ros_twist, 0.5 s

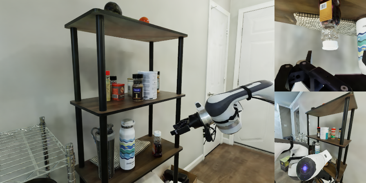R 603 -116 169, 76 40 -51, -47 88 -1, 88. Camera 111 557 514, 75 -64 -16, -65 -76 0

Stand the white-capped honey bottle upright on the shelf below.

twist: {linear: {x: 0.001, y: -0.001, z: -0.003}, angular: {x: 0.02, y: 0.01, z: -0.01}}
gripper: {position: 0.088}
